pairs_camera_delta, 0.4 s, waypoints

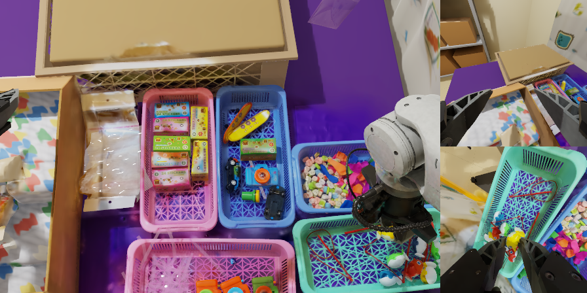R 284 135 894, 14 61 78, -47 -66 59, 24. L -326 -82 759, 24 -47 85, 96 26 -13, 79. Camera 948, 0 -41 -91

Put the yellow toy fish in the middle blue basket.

R: position x=-154 y=-40 z=+2 rotation rx=+4.9 ry=-2.9 rz=+0.9 grip=-12
